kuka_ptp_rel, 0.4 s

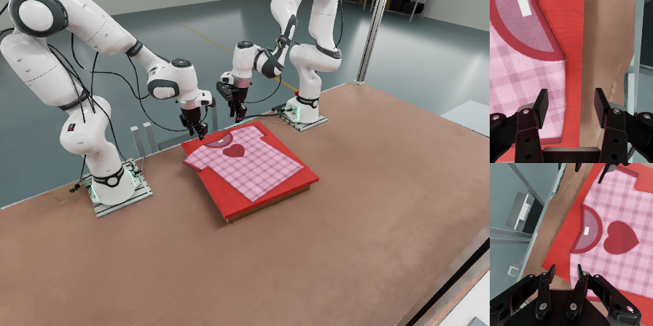R joints 61 -20 32 -162 30 148 -44, -12 -140 150, -11 12 -99, 93 35 -6, 53. L joints -65 -9 -30 -153 -18 151 15, -41 79 148, -8 -14 -99, -99 10 7, 53. Camera 962 -546 878, -63 43 -65, 56 83 0

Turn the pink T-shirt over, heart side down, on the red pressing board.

R: PTP_REL {A1 -0.19, A2 4.20, A3 0.00, A4 -0.33, A5 -0.43, A6 4.33, A7 -0.43}
R: GRIP(53.5)
L: PTP_REL {A1 -0.03, A2 3.37, A3 0.58, A4 -0.52, A5 1.62, A6 3.62, A7 -0.45}
L: GRIP(53.9)
